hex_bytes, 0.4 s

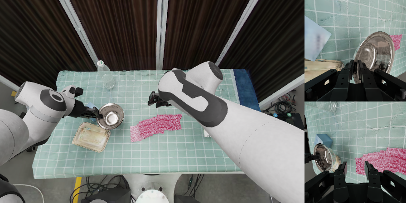R 5 702 292, -57 82 0, 82 57 -1, 36. L -267 767 255, 55 84 0, 84 -55 0, 10. Camera 896, -1 92 40, 100 1 0

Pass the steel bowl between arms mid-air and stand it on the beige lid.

7FF80F7E88027F97FF9396B265E712800800800FFF
